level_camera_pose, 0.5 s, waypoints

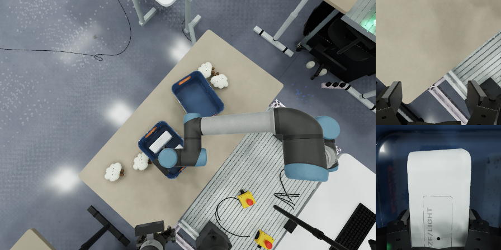R -78 1012 -25, 0 100 0, -71 0 70, 43. L -111 771 -312, 0 100 -1, 99 0 17, 66. Camera 1071, 0 99 14, 100 0 0
R480753244500600500429500570043 L472693172500600499599500517066

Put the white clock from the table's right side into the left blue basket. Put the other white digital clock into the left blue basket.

R480753244500600500428500570065 L472693172500600499599500517065
